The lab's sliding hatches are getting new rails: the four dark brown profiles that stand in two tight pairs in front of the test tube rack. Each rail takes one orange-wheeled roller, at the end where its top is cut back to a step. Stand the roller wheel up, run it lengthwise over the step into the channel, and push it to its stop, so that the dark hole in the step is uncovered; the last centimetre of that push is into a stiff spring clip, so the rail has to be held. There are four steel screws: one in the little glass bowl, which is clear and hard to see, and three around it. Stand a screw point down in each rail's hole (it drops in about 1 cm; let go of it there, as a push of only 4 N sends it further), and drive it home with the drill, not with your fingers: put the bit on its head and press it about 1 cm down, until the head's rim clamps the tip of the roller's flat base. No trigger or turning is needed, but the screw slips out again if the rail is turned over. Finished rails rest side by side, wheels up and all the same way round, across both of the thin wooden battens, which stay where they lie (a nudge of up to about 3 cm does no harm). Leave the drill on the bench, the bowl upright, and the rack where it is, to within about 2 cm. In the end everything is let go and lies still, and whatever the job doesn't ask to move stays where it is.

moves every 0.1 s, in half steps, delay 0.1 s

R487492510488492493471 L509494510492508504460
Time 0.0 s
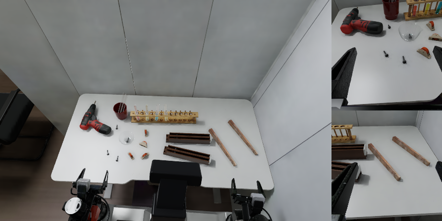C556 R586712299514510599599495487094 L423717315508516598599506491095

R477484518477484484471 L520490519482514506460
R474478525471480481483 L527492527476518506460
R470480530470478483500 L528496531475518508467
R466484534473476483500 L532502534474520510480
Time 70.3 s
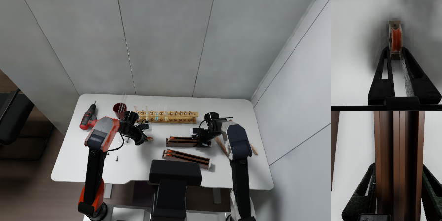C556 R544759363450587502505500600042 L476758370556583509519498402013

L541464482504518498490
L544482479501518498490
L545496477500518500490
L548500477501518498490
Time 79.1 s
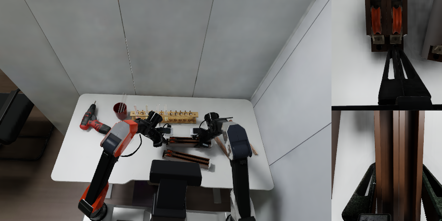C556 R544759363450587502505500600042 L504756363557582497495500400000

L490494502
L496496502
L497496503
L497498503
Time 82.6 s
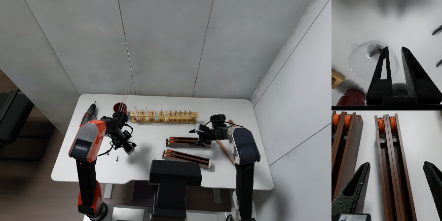C556 R534742363418555516517496598064 L444750355511599502424510436015

R504502483500504513500 L448500493509514510500
R501494477499502520500 L435504493513522516500
R504502483498502512500 L450502492510512513500
R505502481500502510500 L457502493509512510500
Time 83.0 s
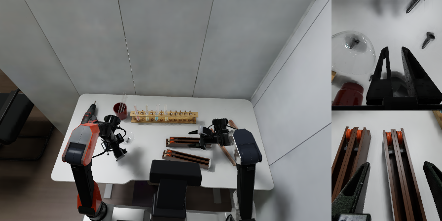C556 R533740360411543517517498598064 L433750354503600508415507448015

R504494480500502513500 L455506494509518510500
R505498478500502510500 L454508493507512511500
R504502485499502507500 L465504495506508508500
R504502485498500506500 L477508496505506507500
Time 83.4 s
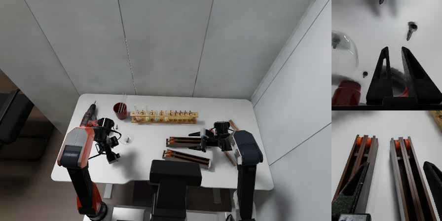C556 R532738356407534516516498599064 L426751353498599513409504458015

R507500485498500506500 L481514497503504505500
R507502485499502504500 L484516497503504505500
R507504488499502504500 L484514497502504504500
R505502488 L487514497502504504500
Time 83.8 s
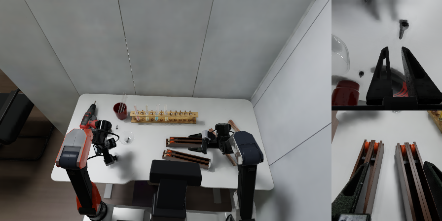C556 R532736353405528514514498599064 L422753352495599517408502462015

R505504491497502503500 L488514498
R505502488499502504500 L488514495500502503500
R506506492 L490512497500504503500
R505510497 L494508498
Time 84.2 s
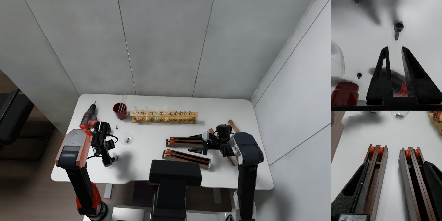C556 R532735351404523512512498599064 L420755352494598518407501464015

R504508501 L497506500
R504508501 L497504500
R504510501 L497504500
R504510501 L497504500
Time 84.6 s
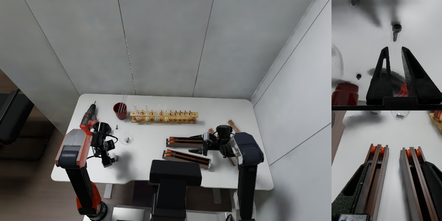C556 R532735350404523513513499599064 L420755352494598519406501465015

R504506501 L498504499
R503506503
R503506503
R503506503
R504506501
R504506501
R503504503
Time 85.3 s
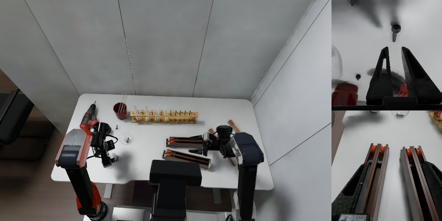C556 R532735350404523513513499599064 L420756352494598518406501465015

R503504503
R502504501
R502504501
R503504503
R502504501
R503504503
R503504503
R502504501
R502504501
R502504501 L498510499
R502504501 L498520496
R502504501 L499526494
R502504501 L500524497
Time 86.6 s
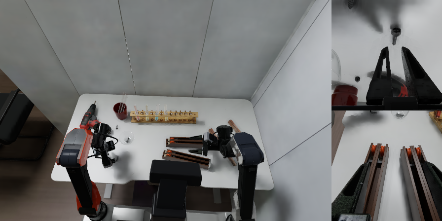C556 R532735350404524513513499599064 L420758352494598519406501465015

L500520497
L500518497
L500516497
L500516500
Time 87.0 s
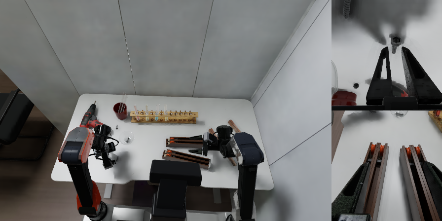C556 R532735351404524514514499599064 L419762352494598519406501465015

L500512500
L501506498
L500500497
hold
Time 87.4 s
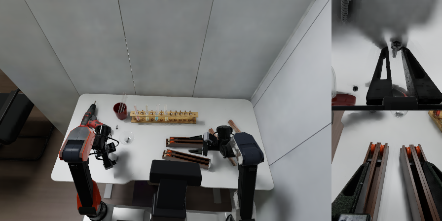C556 R533735351404524514514499599064 L419763352494598519406501465015

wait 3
L501500498500500500484
L500500500500500500484
L502500501500500500495
hold
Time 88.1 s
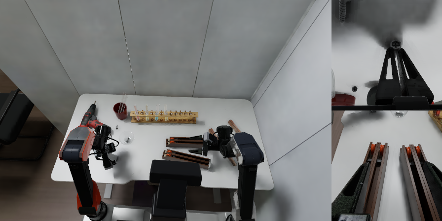C556 R533735351404524514514499599064 L419763352493598519407500464003

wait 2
L502470501
L502440501
L525438505495492488497
L549448512489484478497
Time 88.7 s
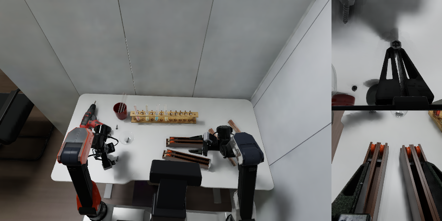C556 R533735351404524514514499599064 L420758349494599514407499463003

L565466510482484475497
L569476508479484475497
L569484505478484474497
L569488505478484474497
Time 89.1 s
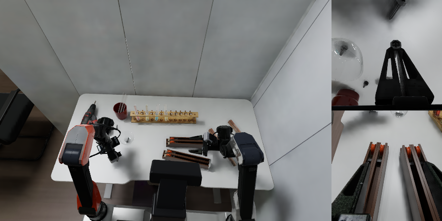C556 R533735351404524514514499599064 L432751350511599502414510450003

L569490505476484475497
L570492503476484475497
L570494503478484474497
L570494501478482474497
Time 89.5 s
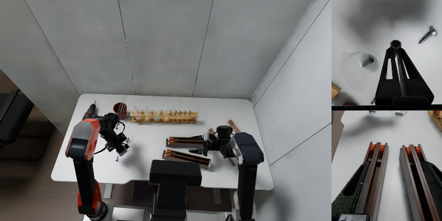C556 R533735351404524514514499599064 L445749350530595488425516436003

L570496501476482475497
L570496501476484475497
L570496501478484474497
L570498501478484474497
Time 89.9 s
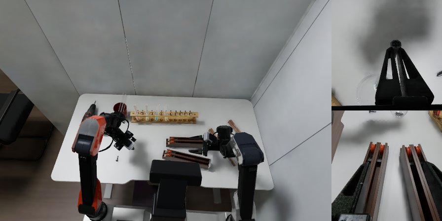C556 R533735351404524514514499599064 L459747350549584479438518424003

L570498501476484475497
L570500501478484474497
L570502501478484474497
L569502498478482474497
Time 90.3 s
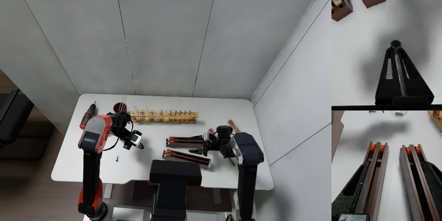C556 R533735351404524514514499599064 L473746351568569475452515413003

L571504496478482474497
L569504495478484474497
L563506493481488476497
L553508492484490482497
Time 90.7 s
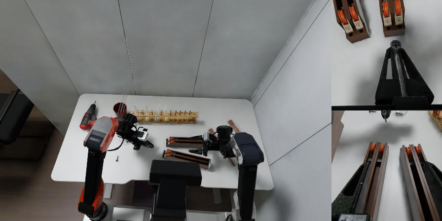C556 R533735351404524514514499599064 L487745352583551476468508406004

L543506492487492484497
L526504493493496489497
L518510491497498495497
L518512494
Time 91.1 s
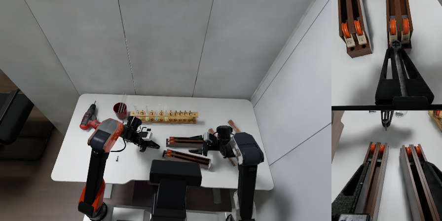C556 R533735351404524514514499599064 L494747351588541478474503403004

L519512493498500496497
L517510496
L514510493497500497497
L515508494
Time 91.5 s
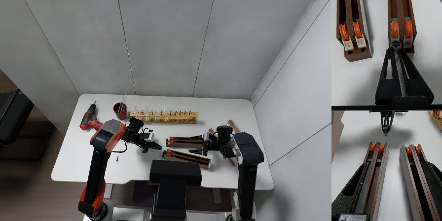C556 R533735351404524514514499599064 L497749351589540478476502403004

L514508493497500497497
L512508495
L507506495
L504502495
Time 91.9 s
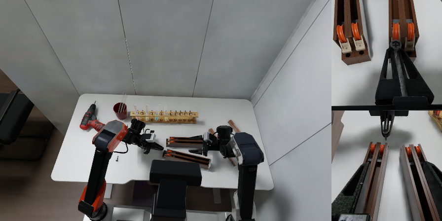C556 R533735351404524514514499599064 L499750350590539478476501403004

hold
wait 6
L506502499
L510506498500502497497
L512510495500504500497
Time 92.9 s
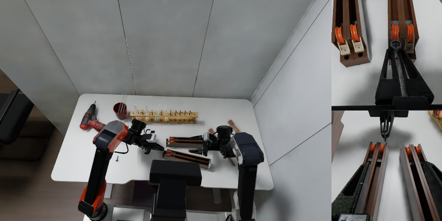C556 R533735351404524514514499599064 L500750350590538478476501403004

L509510495
L505508497
L503506503
L500506503
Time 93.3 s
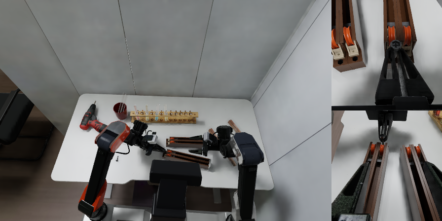C556 R533735351404524514514499599064 L501752348589537476474500403004

L500504503
hold
hold
hold
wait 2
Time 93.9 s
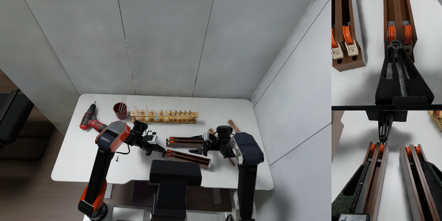C556 R533735351404524514514499599064 L501752348589538476474500403004

hold
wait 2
L500500503
L501500506
L499500504
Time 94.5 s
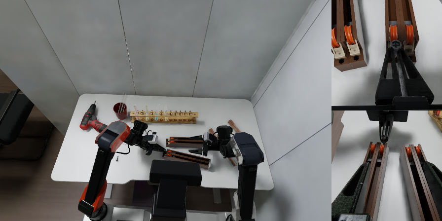C556 R533735351404524514514499599064 L501752349589538476474500403004

hold
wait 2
L500504500
L500506500
L498508499
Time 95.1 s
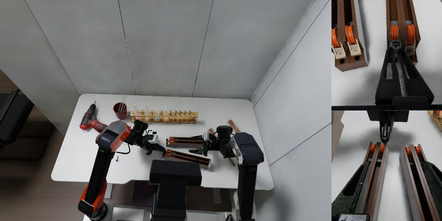C556 R533735351404524514514499599064 L502752349589538476474500403004

L498508499
L498508499
L500510500
L500508500
